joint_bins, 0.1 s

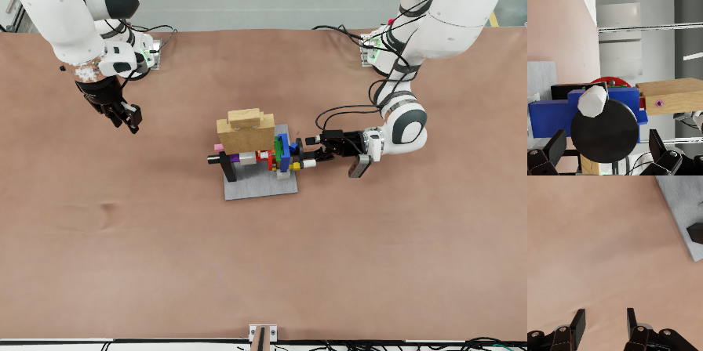R joints -15 -20 38 -135 7 126 -138, 456 -340 303, 16 -6 -99, 40 92 1, 48. L joints -26 29 9 -132 -113 94 74, 465 134 173, 11 -99 0, -5 0 100, 89. Camera 827 30 932, -34 -2 -94, 0 100 -2

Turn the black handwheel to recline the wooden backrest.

128 128 128 128 128 128 128 138 128 128 128 129 127 129 128 254
